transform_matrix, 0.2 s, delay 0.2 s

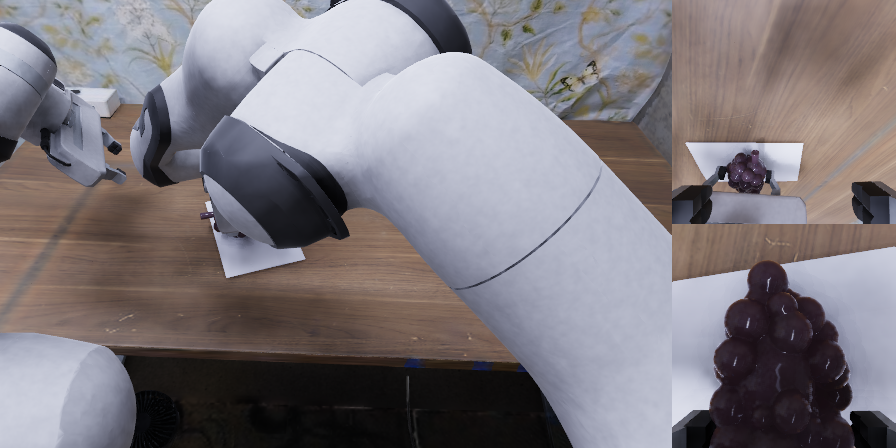R 559 183 46, 0 0 -100, -98 -20 0, 72. L 556 362 157, 24 -58 -78, 92 39 0, 77. Camera -150 -2 641, 76 0 -65, 1 -100 2
right matrix: 0.205 -0.979 0.004 0.559 -0.979 -0.205 -0.004 0.183 0.005 -0.003 -1.000 0.046; gripper: 0.072
left matrix: -0.302 0.922 0.242 0.556 0.719 0.387 -0.577 0.362 -0.626 0.000 -0.780 0.157; gripper: 0.077

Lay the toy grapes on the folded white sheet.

right matrix: 0.202 -0.979 0.002 0.562 -0.979 -0.202 -0.004 0.185 0.005 -0.001 -1.000 0.042; gripper: 0.067
left matrix: -0.302 0.922 0.242 0.556 0.720 0.387 -0.576 0.362 -0.625 0.000 -0.781 0.157; gripper: 0.078
